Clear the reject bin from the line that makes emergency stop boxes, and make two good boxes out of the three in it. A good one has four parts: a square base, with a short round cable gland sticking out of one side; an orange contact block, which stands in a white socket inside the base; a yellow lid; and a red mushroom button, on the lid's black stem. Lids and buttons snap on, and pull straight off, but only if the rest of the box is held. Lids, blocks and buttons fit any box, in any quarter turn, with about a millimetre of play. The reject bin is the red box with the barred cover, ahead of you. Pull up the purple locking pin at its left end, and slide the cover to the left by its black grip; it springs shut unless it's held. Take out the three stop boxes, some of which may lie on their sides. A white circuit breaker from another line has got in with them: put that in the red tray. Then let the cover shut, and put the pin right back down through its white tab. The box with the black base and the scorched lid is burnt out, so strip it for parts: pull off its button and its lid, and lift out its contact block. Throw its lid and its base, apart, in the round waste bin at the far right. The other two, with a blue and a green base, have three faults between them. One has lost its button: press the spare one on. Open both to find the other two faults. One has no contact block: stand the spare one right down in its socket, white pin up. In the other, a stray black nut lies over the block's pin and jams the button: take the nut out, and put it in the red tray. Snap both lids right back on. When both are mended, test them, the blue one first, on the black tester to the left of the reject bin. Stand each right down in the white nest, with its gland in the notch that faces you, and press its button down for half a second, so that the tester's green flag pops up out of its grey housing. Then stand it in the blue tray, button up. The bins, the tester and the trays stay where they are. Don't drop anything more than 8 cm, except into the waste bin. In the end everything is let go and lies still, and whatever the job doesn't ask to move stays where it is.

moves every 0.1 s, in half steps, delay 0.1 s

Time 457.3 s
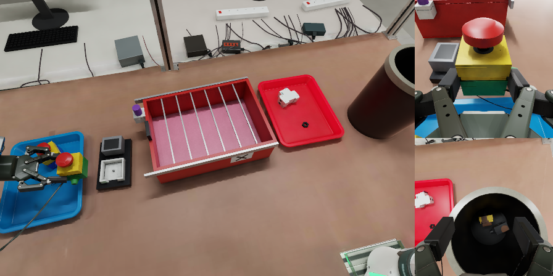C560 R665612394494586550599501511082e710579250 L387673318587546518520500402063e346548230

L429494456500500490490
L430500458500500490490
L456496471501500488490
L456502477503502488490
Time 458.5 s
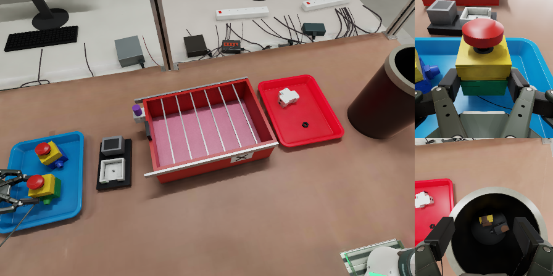C560 R665612394494586550599501511082e710579250 L361688306586546521524499403063e332557229

L501506506504502493490
L501502506504502493490e471524493
L503494505504502493490e475518492
L503486505502502490490
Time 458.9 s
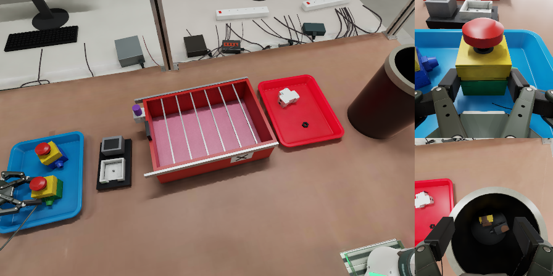C560 R665612394494586550599501511082e710579250 L360692306586546521524499403063e329560230

L503484505502500492490
L503484505502500492490
L503490505502502492490
L503496505502502492490
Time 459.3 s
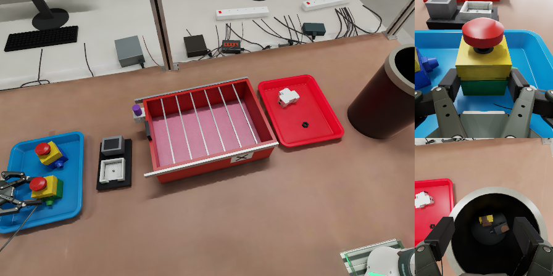C560 R665612394494586550599501511082e710579250 L360692306587545521524500403063e328561229

L503498505500502492490
L501504502499500494490
L501508502499500494490
L501510502e473522491
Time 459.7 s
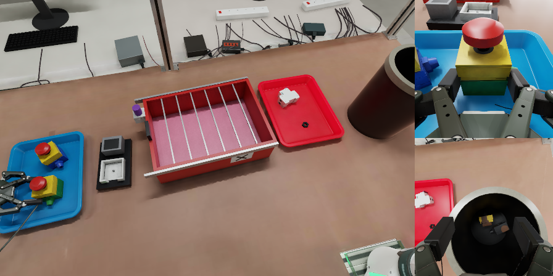C560 R665612394494586550599501511082e710579250 L360692306587544521524500403063e327562229

L503508503e475522492
L503508503
L503508503
L503508503
